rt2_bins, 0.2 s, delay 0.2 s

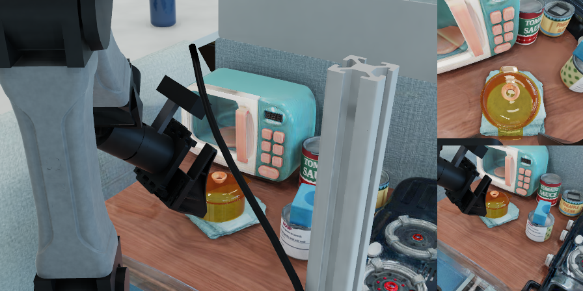R 300 118 45, 71 -27 -65, -36 -93 0, 74. Camera -224 -315 511, 71 51 -48, 58 -81 0

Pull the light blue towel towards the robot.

0 131 127 122 128 128 127 0
